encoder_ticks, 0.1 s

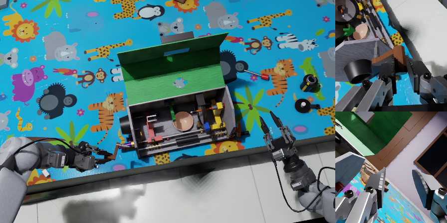R joints -57 33 -34 74 -16 40 67, 457 -305 473, 91 32 26, 7 -74 67, 39. L joints 18 -24 38 -85 -15 -29 55, 420 221 438, 5 -69 -72, -88 31 -37, 15. Camera 105 84 1605, 35 -6 -93, -17 -99 0
1404,2427,1661,2890,1867,2501,2814,39,2256,1777,2475,1085,1873,1716,2678,15

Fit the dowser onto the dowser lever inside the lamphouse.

1395,2427,1658,2892,1951,2512,2783,39,2254,1729,2480,1191,1837,1717,2704,0
